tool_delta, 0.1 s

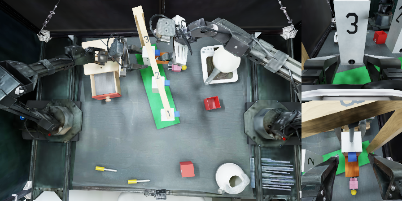R -3 614 251, -72 69 2, 2 -2 100, 55. L -59 713 251, 97 24 -1, -2 0 -100, 42. Camera 851, -5 99 11, 100 5 0

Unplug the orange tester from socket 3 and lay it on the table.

R470498527501498501501 L500500500500500500489
